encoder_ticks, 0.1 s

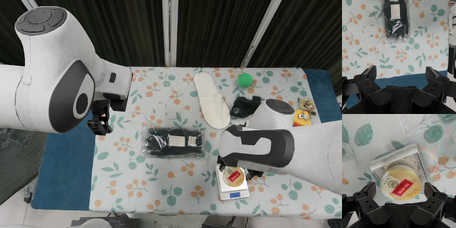R joints 19 -3 -11 -166 13 144 -35, 248 -197 56, -34 10 -93, -25 -97 -1, 85. L joints -4 -39 -3 -156 -7 118 44, 333 191 297, 1 -8 -100, -100 4 -1, 85. Camera 96 25 864, 40 2 -92, 7 -100 2
2261,2018,1921,155,2198,3685,1648,85,2001,1602,2010,276,1968,3385,2545,85

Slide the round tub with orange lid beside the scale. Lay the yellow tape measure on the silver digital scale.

2221,1914,1905,173,2110,3573,1700,85,1922,1671,2015,229,1823,3510,2559,85
